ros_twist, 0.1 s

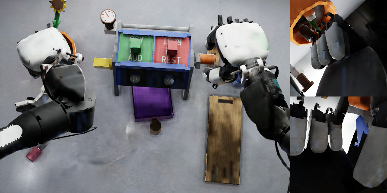R 557 -80 82, 10 77 -63, -98 -2 -18, 37, tips 44 105 69, 46 42 75, 27 74 5, 40 74 -9, 51 73 -27. L 508 233 59, 41 -39 -82, 73 68 4, 28, tips 35 -100 69, 35 -45 71, 12 -75 5, 24 -76 -10, 38 -78 -26. Camera 229 24 890, 27 3 -96, 11 -99 0

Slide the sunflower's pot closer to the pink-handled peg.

right_twist: {linear: {x: 0.000, y: 0.000, z: 0.000}, angular: {x: 0.00, y: 0.00, z: 0.00}}
right_gripper: {position: 0.043}
right_thumb: {thumb_x: 0.000, thumb_y: 0.000, thumb_z: 0.000}
right_index: {index_x: 0.000, index_y: 0.000, index_z: 0.000}
right_middle: {middle_x: 0.000, middle_y: 0.000, middle_z: 0.000}
right_ring: {ring_x: 0.000, ring_y: 0.000, ring_z: 0.000}
right_little: {little_x: 0.000, little_y: 0.000, little_z: 0.000}
left_twist: {linear: {x: 0.004, y: 0.001, z: -0.002}, angular: {x: 0.01, y: 0.06, z: 0.00}}
left_gripper: {position: 0.000}
left_thumb: {thumb_x: 0.005, thumb_y: 0.052, thumb_z: -0.016}
left_index: {index_x: -0.002, index_y: -0.041, index_z: -0.015}
left_middle: {middle_x: 0.000, middle_y: 0.000, middle_z: 0.000}
left_ring: {ring_x: 0.000, ring_y: 0.000, ring_z: 0.000}
left_little: {little_x: 0.000, little_y: 0.000, little_z: 0.000}
